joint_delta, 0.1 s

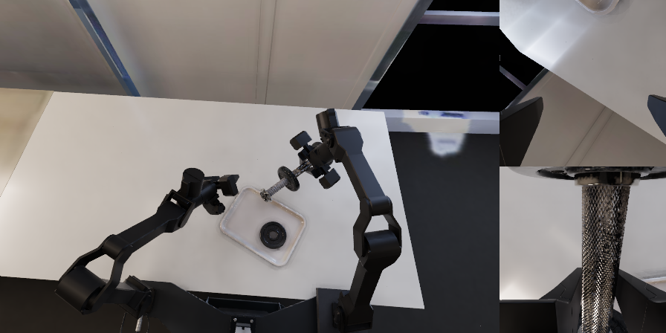R joints 11 121 109 -67 -12 60, 434 -176 150, 13 24 -96, -72 -64 -26, 20. L joints -26 93 44 18 10 141, 385 82 120, 68 -52 -52, 14 78 -61, 86. Camera 58 -8 914, 43 2 -90, 7 -100 1

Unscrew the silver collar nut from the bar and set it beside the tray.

R500500500500500500480 L492487468551493533500
